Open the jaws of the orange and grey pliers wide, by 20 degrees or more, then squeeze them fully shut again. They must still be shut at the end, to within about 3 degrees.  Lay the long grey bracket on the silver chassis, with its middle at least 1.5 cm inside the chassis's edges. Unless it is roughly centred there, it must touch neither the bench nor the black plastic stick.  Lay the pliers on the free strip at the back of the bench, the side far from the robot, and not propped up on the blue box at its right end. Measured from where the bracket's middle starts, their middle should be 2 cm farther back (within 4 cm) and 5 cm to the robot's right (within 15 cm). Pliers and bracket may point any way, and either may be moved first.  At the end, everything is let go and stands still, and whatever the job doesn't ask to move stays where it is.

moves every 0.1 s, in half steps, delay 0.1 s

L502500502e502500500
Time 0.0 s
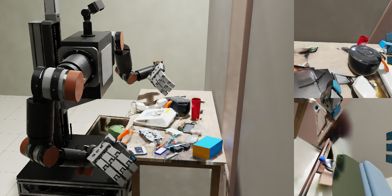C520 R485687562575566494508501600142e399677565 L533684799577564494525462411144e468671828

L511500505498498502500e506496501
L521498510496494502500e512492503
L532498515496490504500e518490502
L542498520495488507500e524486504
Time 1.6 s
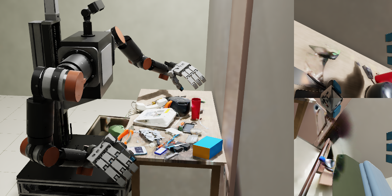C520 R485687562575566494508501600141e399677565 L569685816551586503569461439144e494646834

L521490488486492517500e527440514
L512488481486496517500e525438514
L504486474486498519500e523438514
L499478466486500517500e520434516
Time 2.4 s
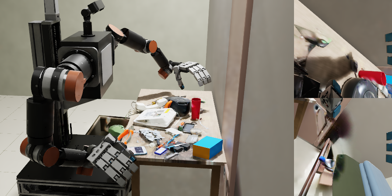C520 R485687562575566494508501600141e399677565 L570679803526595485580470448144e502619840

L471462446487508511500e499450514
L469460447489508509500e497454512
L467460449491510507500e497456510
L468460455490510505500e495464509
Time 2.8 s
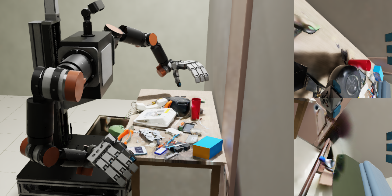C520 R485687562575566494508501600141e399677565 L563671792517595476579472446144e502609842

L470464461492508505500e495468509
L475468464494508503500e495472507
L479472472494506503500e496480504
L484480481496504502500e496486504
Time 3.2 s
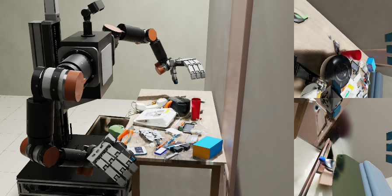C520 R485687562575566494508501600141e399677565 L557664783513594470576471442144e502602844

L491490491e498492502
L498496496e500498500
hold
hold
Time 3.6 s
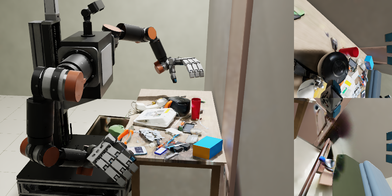C520 R485687562575566494508501600141e399677565 L555662781512594468576471442144e501600844

hold
hold
L503502490500496500460
L506504477502490502460
L506502473504490504478
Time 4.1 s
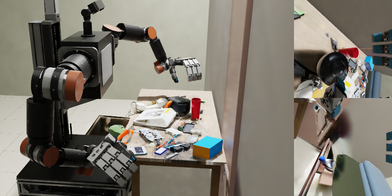C520 R485687562575566494508501600141e399677565 L556662780512594469577471443097e501600845

L506502473502490504474e486490519
L508504473502490504500e484498524
L506500479502490502505
L506502479502490502500
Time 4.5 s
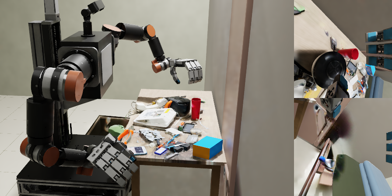C520 R485687562575566494508501600141e399677565 L557663774512595473582475449070e499598847

L506502475502490504500
L506502473504490504500e489502515
L506502473504490504500e488508519
L508502475502488504500
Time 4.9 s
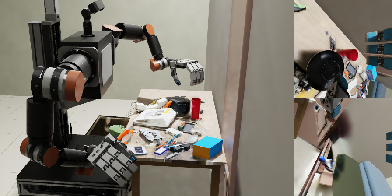C520 R485687562575566494508501600141e399677565 L559664769512597477586478455070e498596849

L506504477502492504500
L504502476502492504500
L506502473502490502500e493514513
L505502471502490502500e493520513
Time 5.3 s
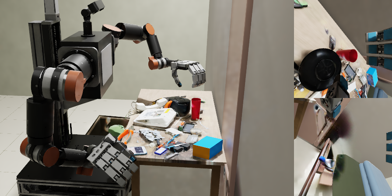C520 R485687562575566494508501600141e399677565 L560665764512597481590481461071e498596849

L508504475502488504500
L506504473502490504500
L504502476502492504500
L506502475502492504500
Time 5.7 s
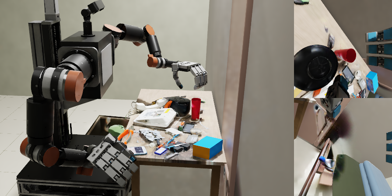C520 R485687562575566494508501600141e399677565 L562666759512598484593483467071e498599849

L506502473502490502500e509508489
L505502471502490504500e511508487
L505504471503490506500
L507502471502490504500
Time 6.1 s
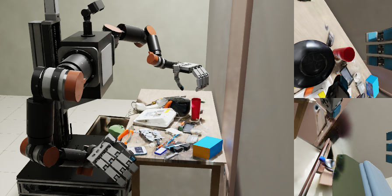C520 R485687562575566494508501600141e399677565 L563667753510599487596487475071e501599846

L504502476502492502500
L504502476502490502500
L506502473502490504500
L505502469502490504500
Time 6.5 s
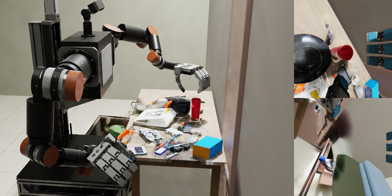C520 R485687562575566494508501600141e399677565 L565668748509599491598489482071e504599841

L507502471504490502500
L505504471504490504500
L506502475502492504500
L502506476502492502500
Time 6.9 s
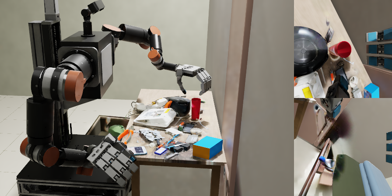C520 R485687562575566494508501600141e399677565 L566669742507600494599492490071e508599834

L500512476502492504500
L496516474503492506500
L498516476502492504500
L498514474502492504500
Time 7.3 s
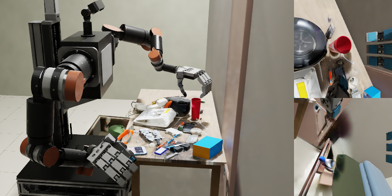C520 R485687562575566494508501600141e399677565 L566672738505600497600495496071e511600827

L498514478502492504500
L498514476502494504500
L498516476502494504500
L498514474502492504500
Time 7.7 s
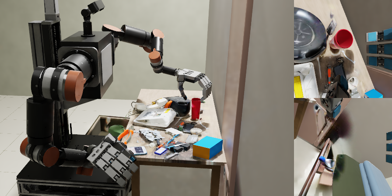C520 R485687562575566494508501600141e399677565 L566675733502600499600498502071e514602819

L498516476505492506500
L498516474503492506500
L498512476502492504500
L498514478502492504500
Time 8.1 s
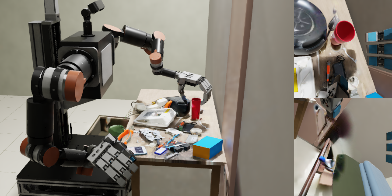C520 R485687562575566494508501600141e399677565 L566678728499600502600501508071e515604812

L498514476502492504500
L498516474502492504500
L498516474502492504500
L498516476504492504500
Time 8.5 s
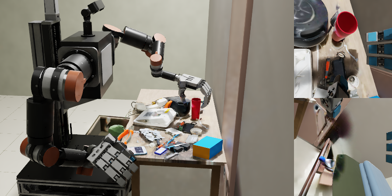C520 R485687562575566494508501600141e399677565 L566682723496600504599504515071e516606804

L498514478502494504500e500522476
L501518486500492504500e499526484
L502526496501490506500
L502526498501492506500
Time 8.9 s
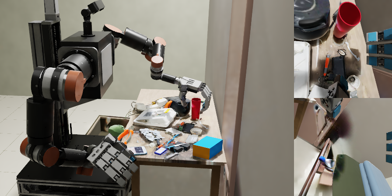C520 R485687562575566494508501600141e399677565 L566686720492600506598506521071e516610798

L504524498500492504500
L502522498502492504500
L502520498500492504500
L502516498500494504500
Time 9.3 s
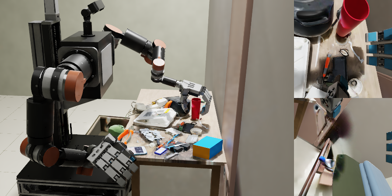C520 R485687562575566494508501600141e399677565 L566691720489599506596509527071e516614795

L500516500500496502500
L502514500500496502500
L502514500500494504500
L502512498
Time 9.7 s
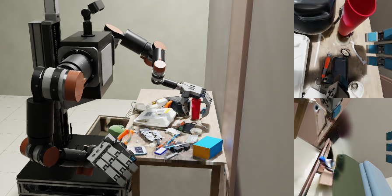C520 R485687562575566494508501600141e399677565 L567694720486599506595511531071e515616793

L500512498500496502500
L500510500
L502508500500498502500
L502508500500496502500
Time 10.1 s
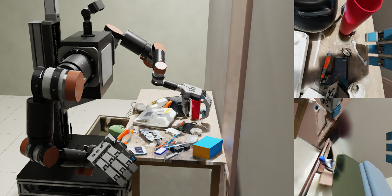C520 R485687562575566494508501600141e399677565 L567696720485599506594513533071e515618791

L500508498
L500506498
L500506500500498500500
L500506500
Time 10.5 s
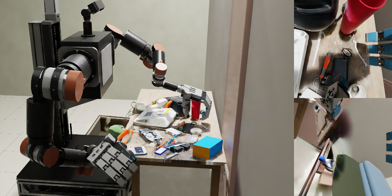C520 R485687562575566494508501600141e399677565 L567697720484599506593513535071e515619790

L500504498500498502500
L502504500
L502504500
L500506500500498500500
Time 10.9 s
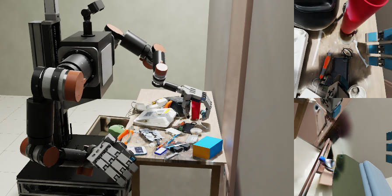C520 R485687562575566494508501600141e399677565 L568698720483598506592514536071e515619789

L500506500
L500504498500498502500
L500504498e499496490
L500504500
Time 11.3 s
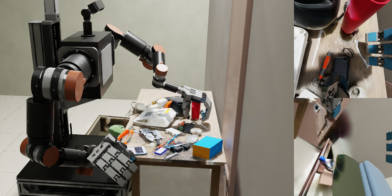C520 R485687562575566494508501600141e399677565 L568700720482598505592514537071e514620788

L502504500502498500500
hold
hold
hold
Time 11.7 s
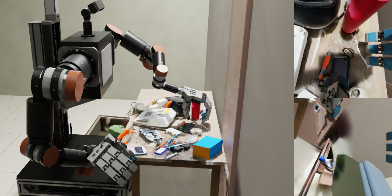C520 R485687562575566494508501600141e399677565 L568700719482598506591514538071e514620787

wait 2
L502506502
L504508504500500502500
L504508502
L504508502500500502500
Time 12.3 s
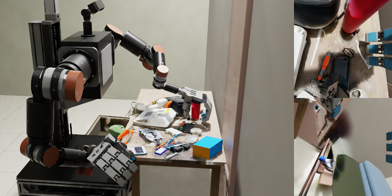C520 R485687562575566494508501600141e399677565 L568701720481598506591515538071e514620787

L502508502
L502506502500500502500
L504506502
L504504502
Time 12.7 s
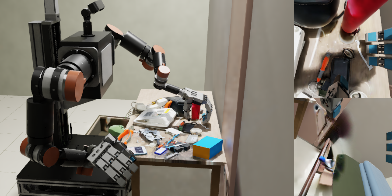C520 R485687562575566494508501600141e399677565 L569703720480598506591516538071e514621787

L502504502
L500504500
L500504500
L500504500
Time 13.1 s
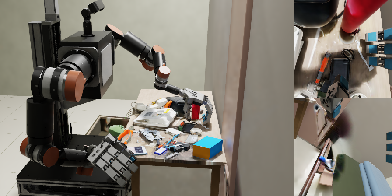C520 R485687562575566494508501600141e399677565 L569704720480598506591516538071e514621787

L500504500
L500504500
L500506500
L500506500
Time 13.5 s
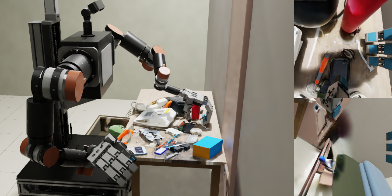C520 R485687562575566494508501600141e399677565 L569705720480598506591516538071e514622787

L500504500e499494492
L500504500e499492492
L500504500
hold
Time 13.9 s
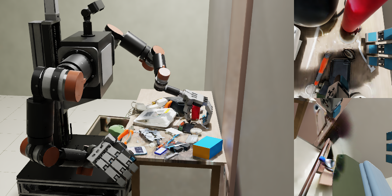C520 R485687562575566494508501600141e399677565 L569706720480598506591516538071e514622786

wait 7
L500502500
hold
hold
hold
L500502500
hold
L500504500
L497504494500502502500
L495502488500504502500
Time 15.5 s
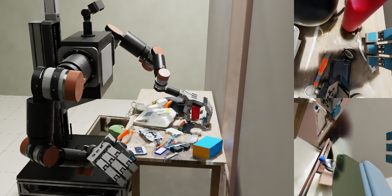C520 R485687562575566494508501600141e399677565 L569707720480598506591516538071e513622785

L495502486500506500500
L495502484500506500500
L495502486500506500500
L497502486500506500500
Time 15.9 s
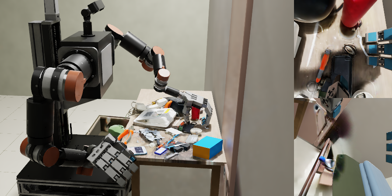C520 R485687562575566494508501600141e399677565 L568707717480598507592517534071e513622785

L497502486500506500500
L495502486500506500500
L497502492
L497500492500504500500
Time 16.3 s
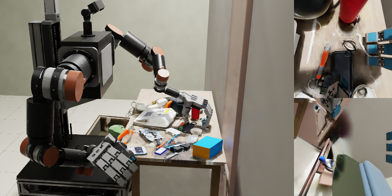C520 R485687562575566494508501600141e399677565 L567707714480598508594517530071e513622784

L497500490
L497500490500504500500
L497500492
L497500492500504500500
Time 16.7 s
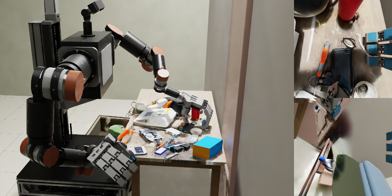C520 R485687562575566494508501600141e399677565 L567707713480598509595517528071e513622783

L497500492
L499500494500502500500
L499502494500504500500
L497502494
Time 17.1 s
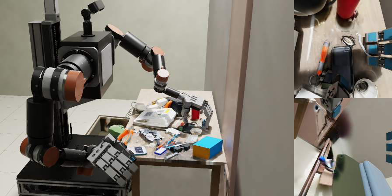C520 R485687562575566494508501600141e399677565 L566707711480598509595517525071e513622783

L498500496
L500500496500502500500
L500500496
L500500496e499492492
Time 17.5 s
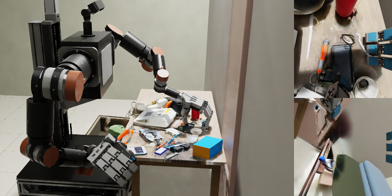C520 R485687562575566494508501600141e399677565 L566707710481598510596517524071e513622783

L499500494500502500500e499492492
L499500494
L498500496500502500500
L498500496
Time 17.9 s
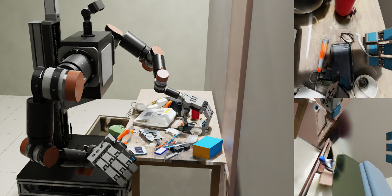C520 R485687562575566494508501600141e399677565 L566707709481598510596517523071e513621781

L500502496500502500500
L500502496
L500500496500502500500
hold
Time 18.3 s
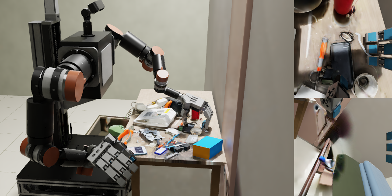C520 R485687562575566494508501600141e399677565 L566707708481598510596517521071e513621781

hold
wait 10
L500494500
L500488500
L501490508500494498500
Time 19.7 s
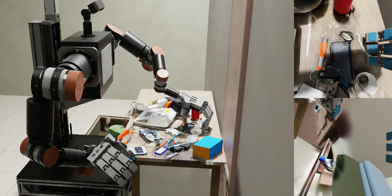C520 R485687562575566494508501600141e399677565 L565707708481598510596517521071e513621781

L499496514500488498500
L497500512500488498500
L497500510500488498500
L497500510500490498500
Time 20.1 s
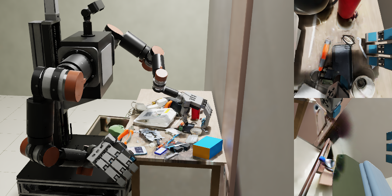C520 R485687562575566494508501600141e399677565 L566705710482598509595515527071e513621781

L499500506500494498500
L499502506500494500500
L499502508500492500500
L499500508500492500500e498514504
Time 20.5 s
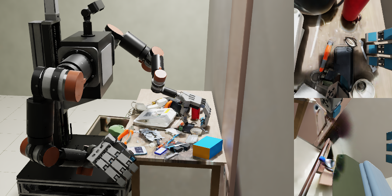C520 R485687562575566494508501600141e399677565 L565706712482598507593514534071e512622780

L499500506500494500500e499514506
L499502506498494500500
L501502506500494500500
L501502506
